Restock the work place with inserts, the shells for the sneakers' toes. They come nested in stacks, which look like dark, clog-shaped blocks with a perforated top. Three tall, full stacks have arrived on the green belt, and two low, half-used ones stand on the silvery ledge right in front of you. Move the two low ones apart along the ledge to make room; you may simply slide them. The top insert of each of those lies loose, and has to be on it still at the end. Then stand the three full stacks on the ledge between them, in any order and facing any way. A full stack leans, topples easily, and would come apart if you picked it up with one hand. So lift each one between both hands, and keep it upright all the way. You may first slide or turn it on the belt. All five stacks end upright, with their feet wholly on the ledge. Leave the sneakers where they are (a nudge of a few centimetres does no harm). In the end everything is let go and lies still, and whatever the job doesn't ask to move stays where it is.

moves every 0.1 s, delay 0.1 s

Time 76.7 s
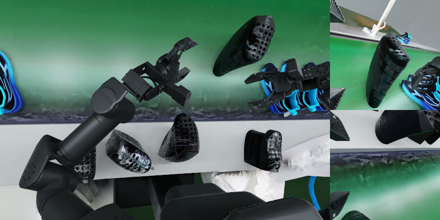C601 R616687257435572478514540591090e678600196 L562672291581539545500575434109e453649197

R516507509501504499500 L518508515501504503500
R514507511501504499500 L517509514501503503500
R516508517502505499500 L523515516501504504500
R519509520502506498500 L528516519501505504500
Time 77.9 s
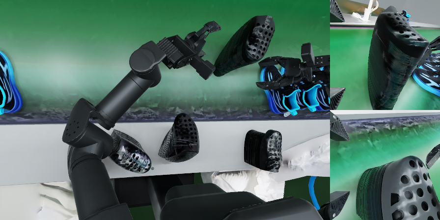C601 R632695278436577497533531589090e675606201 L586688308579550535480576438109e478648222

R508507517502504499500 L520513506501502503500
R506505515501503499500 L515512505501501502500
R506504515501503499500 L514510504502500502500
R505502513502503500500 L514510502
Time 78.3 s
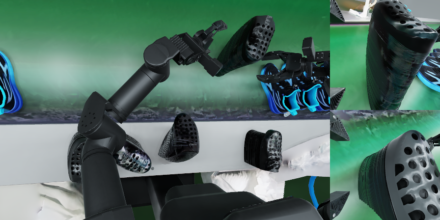C601 R636698285437578503539529587090e673610204 L594694311578552535476576440109e487645227

R504502510 L512508502501501501500e508492510
R504502509501501499500 L509506502e505491510
R503502507 L506505502
R502501506501501500500 L506504501501500502500
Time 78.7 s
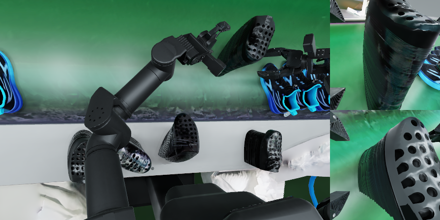C601 R637699289438578505541527587090e672611206 L597697312577553535475577441109e490643229

R502501505 L506504500
R502501505501501500500 L507503500
R502501505 L506503501
R502501505501501499500 L506502500e502493507
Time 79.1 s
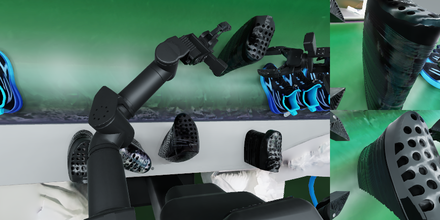C601 R638699290438578506542526587090e671612206 L599699312577553536474577441109e492643230

R501500504 L503501500e499494506
R500499502 L499502501
L498502501
hold
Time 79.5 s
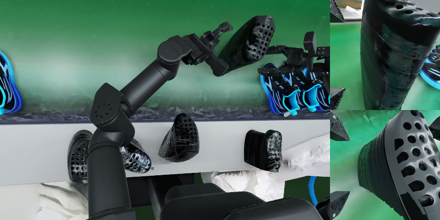C601 R639699291438579507543526587090e671612207 L600699312577553535474577441109e493641232

hold
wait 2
R491504503 L510504499
R482508505 L519508498
R476507507 L524506493
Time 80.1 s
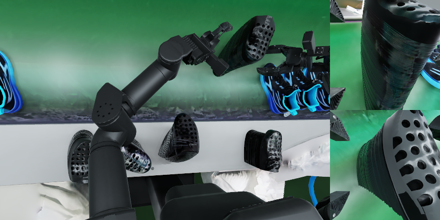C601 R635701292439579508543525587090e670613208 L603701312577553536474577441109e496641232

R478505507 L522504492
R483502506 L516502494
R488501504 L512501494
R492500503 L509500495e502496504
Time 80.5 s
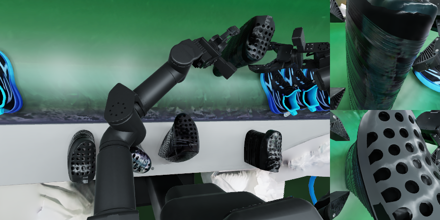C601 R628702295438578508543525587090e668615210 L610701310577553536474577442109e501641232

R493499502500499501500 L509500493500501500500e501495505
R491498502 L511497490501503500500
R489497503501499502500 L514495487500504499500
R486495504501498503500 L517494484499504498500
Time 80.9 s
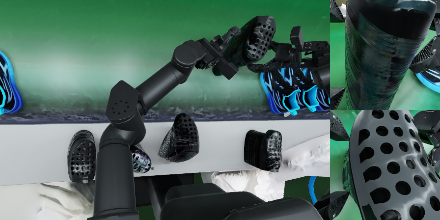C601 R628702295439579507543526586091e668615211 L610701310576554537474577442109e501639233

R483493505502498504500 L520492481499505497500
R481491506502498504500 L523491479499506497500
R479490506503497504500 L526489477499506496500
R478488507503497505500 L525489477500506497500
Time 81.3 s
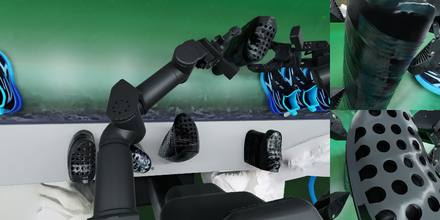C601 R628702295439579507543526586092e668615211 L611701310576553536474577441109e501639234

R476486507503497505500 L526487476500507496500
R476483507503497505500 L526485475500507496500
R476481508503497505500 L526482475500507496500
R476478508504497505500 L526480475499507496500
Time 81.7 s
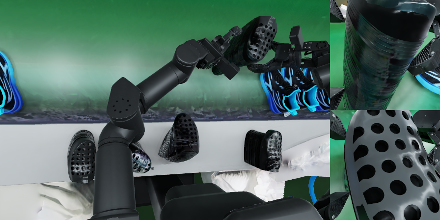C601 R627702295439579506543527586093e668615211 L611700310576554537474577442109e501638234

R477477508504497505500 L527478476499507496500
R477477509504497506500 L527478476500506495500
R477477509504496506500 L526479476500506495500
R477480508503496506500 L526482475499507495500e502496504
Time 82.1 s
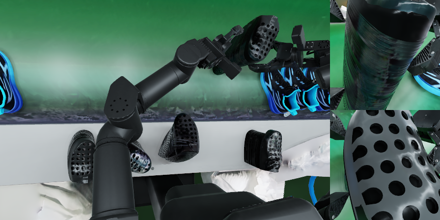C601 R627699295439579507543526586093e669614210 L611698310576554537474577442109e499637235

R477483508503497505500 L526485476499507496500e504495504
R477485508504497505500 L526487476500507496500
R477485507504497505500 L526487475500507496500
R477485507504497505500 L526487475499507496500
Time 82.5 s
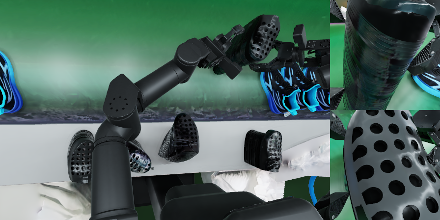C601 R628699295439579507543526586093e669613210 L611697310576553537474577442109e499636236

R477485507503497505500 L526487475499507496500
R477485507503497506500 L526488475499507496500
R477485507503497506500 L526488475499507496500
R475485506503497506500 L525487474499507496500
R473485505503498506500 L524487473499508496500
R470485503503499506500 L521487471499509495500
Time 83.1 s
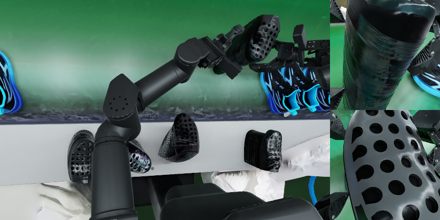C601 R627699295439579507544526586093e669613209 L611697310576554536473577442109e498636236

R468484500504500506500 L520487468499511495500
R465484498504501506500 L518487466499512495500
R464484497504502506500 L517487464499513496500
R462483495504503506500 L515487462499514496500
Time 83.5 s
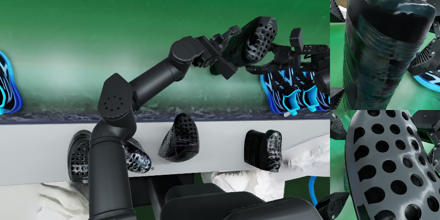C601 R622699292439578512550526583093e672612206 L607697309578554532470577444109e494636236

R462483494504503506500 L515487460499514495500
R462482495504503506500 L514487459499515495500
R463482495504503507500 L515488458499515495500e494495504
R464481496505504507500 L515487458498515495500
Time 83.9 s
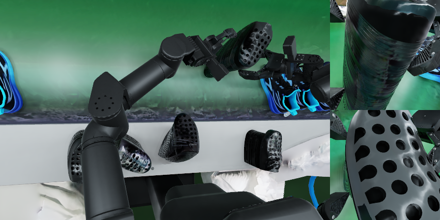C601 R616699287440578518557526578093e674609201 L602697305581553525465577446109e489635237

R465481496505504506500 L515488457499515496500
R466481496505504506500 L515488457498515495500
R467481497505504506500 L515489456498515495500
R468480497505505506507 L514489456498515495500
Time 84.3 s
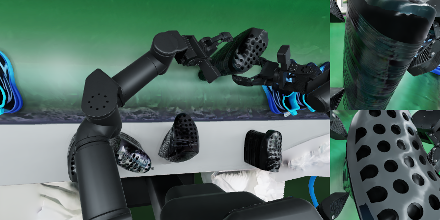C601 R611699282441577523563526573093e676607197 L598697300583554518461577450109e486633238

R469479499506505506500 L513488456498515495500
R470479499506505506500 L513488456498515496500
R471479499506506506500 L513489455498515496500
R472480498507506506500 L513490453498515495500
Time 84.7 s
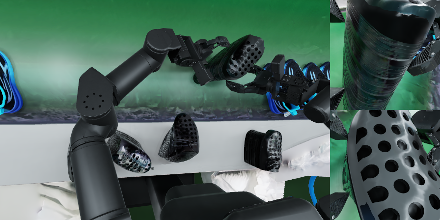C601 R605698275443576530570526566093e678604193 L594697295584554508456577454109e483632239

R473481497507507506500 L512491452498516496500
R473481496506507506500 L511491450498516496500
R475480496507507505500 L511491449498516496500
R476480494507508505500 L511491447498516496500
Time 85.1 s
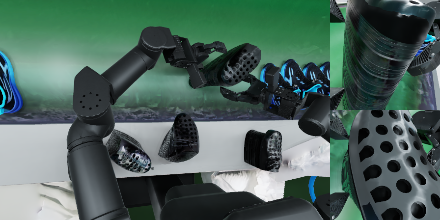C601 R599699267446575538577525559094e679601189 L591697288585553500451577459109e481631239

R477480493507509505500 L511492445498517496500
R479478492507509505500 L511490443497517496500
R480476491507509506500 L511488442497517496500
R482473491507508506500 L512485441497517497500
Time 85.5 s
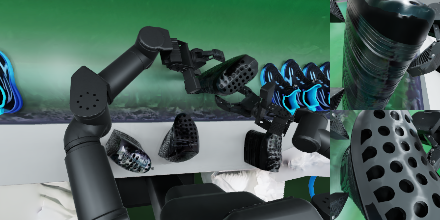C601 R595697258451573547583525549094e680597186 L589696279584553490447577465109e480630239

R484472490506508505500 L512483440497517497500
R486470489507508504500 L513481439497517496500
R487470489507508505500 L513481438497517496500e499507495
R489471488507508505500 L513482437497517497500e500508494
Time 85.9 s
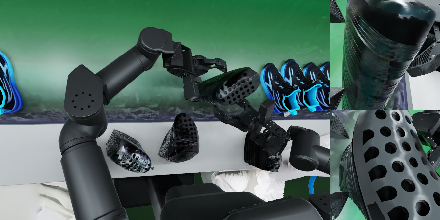C601 R593693247456572553588525540094e681593183 L590691268582554479443577471109e477629239

R490470488507508505500 L514482438497516496500
R492472487507508505500 L515483437497515496500
R493473487507507505500 L514485437497515497500
R495477488507507505500 L515488437496514497500
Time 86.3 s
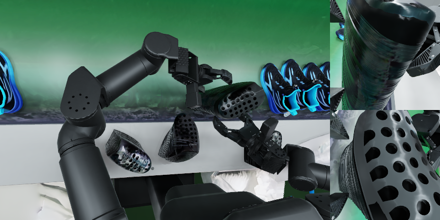C601 R593689236461570560592524531094e681591180 L592687257579553471440577478109e476630238

R496479489506507505500 L516491438496514497500
R497482489506507505500 L516494438496514497500
R499484489506506505500 L517494438497514497500
R500485488506506506500 L517495437497513498500
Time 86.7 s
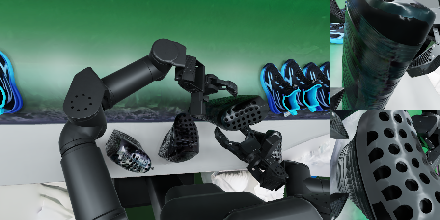C601 R596688225466569564594524524095e681592178 L596686247577553464439577482109e478631238

R502485488506506505500 L518495436497513498500e514515492
R503486487506506505500 L519495434497514497500e516517491
R505486487506507505500 L520495434496513497500
R507487486506507505500 L521495434496513497500
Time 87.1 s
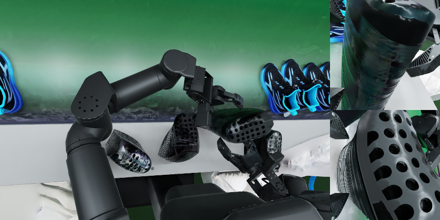C601 R600688214470567568595525517095e681594176 L602686235574553458438577486109e482634236

R509489484506506505500 L521495432497513497500
R503489495506504505500 L514495442497512498500
R503490497505503504500 L512496445497511498500
R507490495506504504500 L516496444496511497500
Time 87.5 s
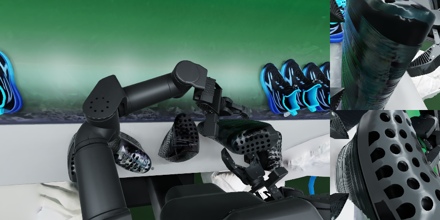C601 R605688205474566571596525513095e681598173 L609687226572553454437577490109e486637235

R506493494505504504500 L515498445496510498500
R502493499505503504500 L510498452497509498500
R498495507505502504500 L505500462497508498500
R496498510504501504500 L502503468497507498500
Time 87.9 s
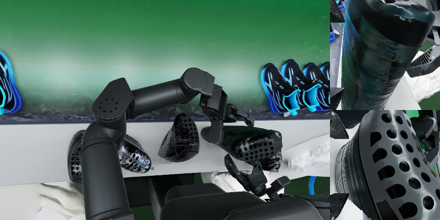C601 R609690198476565572596525510095e680601171 L613688219570553452437577491109e490638234

R495499511503501503500 L500504474497506498500
R495499510503501503500 L500502479498505498500
R496499508503501502500 L500502483499504499500
R498499505e499501494 L500503488499503500500
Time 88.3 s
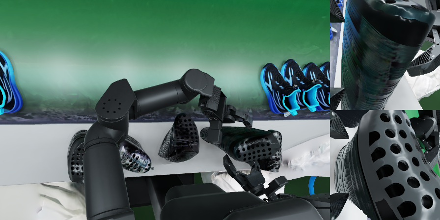C601 R609693197476565572596525509095e680603170 L613691218570552451437577492109e492639234

R499498501502500501500e499500494 L500501493
R499499495 L499501497499502500500
R500492488 L499494506e504499501
R500487481 L500486515
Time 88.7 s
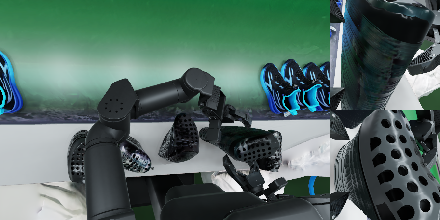C601 R608691197475563574596526510091e680602169 L612692219569552450436576492109e493638235

R502478475498499501500 L502473520
R502470475497499501500 L501465520
R503466477 L501461520
R502465479 L500462520
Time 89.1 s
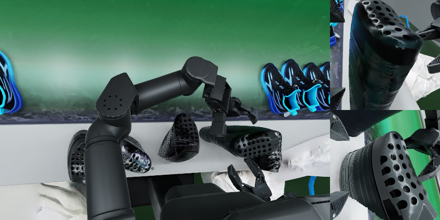C601 R609679188473563573596527511091e680598170 L612679226569552449436577492109e493634238

R502470481498499501500 L500466517
R501474483 L500471516
R502486489 L500484509
R501497495 L500494504
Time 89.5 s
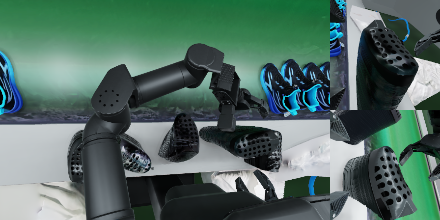C601 R609669183472563572595529512091e681593172 L612669232569552449436577492109e492630241

R501500498
hold
hold
hold
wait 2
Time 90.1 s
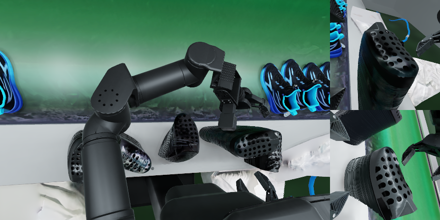C601 R609669182472564572595528511091e681593172 L612668232569552449436577492109e492629241

hold
hold
hold
hold
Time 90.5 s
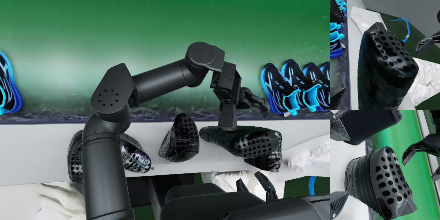C601 R609669182472564572595529511091e681593172 L612668232569552449436577492109e492629241

hold
hold
hold
hold
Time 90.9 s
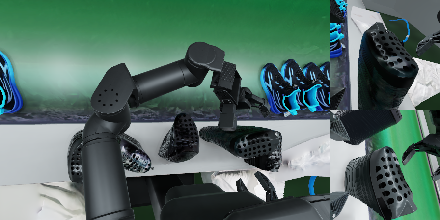C601 R609669182472564572595529511091e681593172 L612668232569552449436577492109e492629241

hold
hold
hold
hold
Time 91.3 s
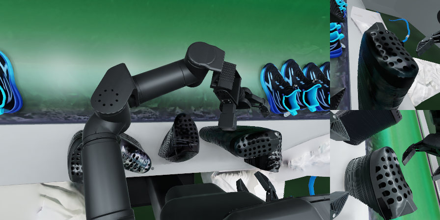C601 R609669182472564572595529511091e681593172 L612668232569552449436577492109e492629241

done
